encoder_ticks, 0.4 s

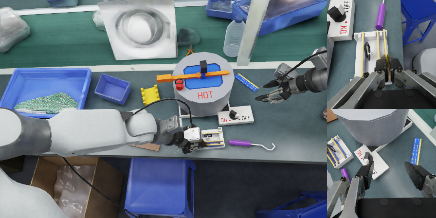R joints -112 -41 63 88 88 -22 -40, 563 -184 133, 25 54 -81, 86 -51 -7, 60. L joints 122 53 -63 -113 -83 3 17, 399 4 33, 9 -63 -77, -99 -13 -1, 3. Camera 141 34 850, 44 15 -89, 8 -99 -12
769,1578,2763,3050,3052,1802,1589,60,3434,2646,1331,759,1107,2083,2243,3

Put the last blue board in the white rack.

697,1556,2779,3014,3112,1807,1711,60,3438,2647,1333,760,1110,2081,2241,18
